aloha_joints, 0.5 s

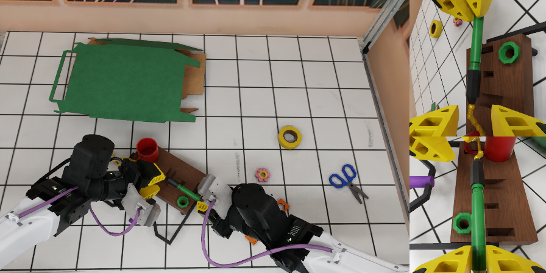R joints 51 69 23 11 -6 -7, 212 -45 98, 47 67 -57, 84 -55 5, 11. L joints -30 78 37 -5 32 93, 251 59 118, 25 -76 -60, -58 38 -72, 27. Camera 1 -4 859, 44 -5 -90, -3 -100 5
[-0.525, 1.357, 0.654, -0.086, 0.562, 1.619, 0.30, 0.882, 1.209, 0.407, 0.193, -0.098, -0.123, 0.12]

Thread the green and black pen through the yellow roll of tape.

[-0.579, 1.402, 0.674, -0.051, 0.493, 1.605, 0.30, 0.882, 1.209, 0.407, 0.193, -0.098, -0.123, 0.00]
